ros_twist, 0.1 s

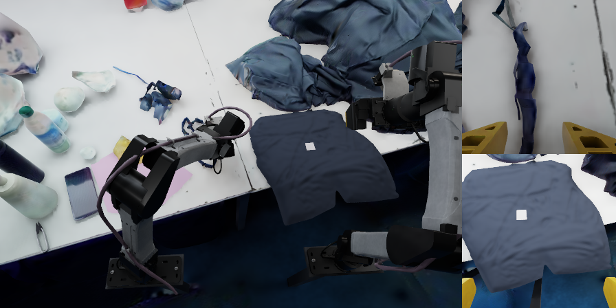R 276 -318 308, 45 2 -89, 0 -100 -2, 94. L 374 69 38, 50 5 -86, 10 -99 0, 40. Camera -105 46 849, 49 -3 -87, -5 -100 0

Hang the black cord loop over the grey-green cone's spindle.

right_twist: {linear: {x: 0.000, y: 0.000, z: 0.000}, angular: {x: 0.00, y: 0.00, z: 0.00}}
right_gripper: {position: 0.094}
left_twist: {linear: {x: 0.008, y: -0.005, z: -0.023}, angular: {x: 0.00, y: 0.00, z: 0.00}}
left_gripper: {position: 0.040}
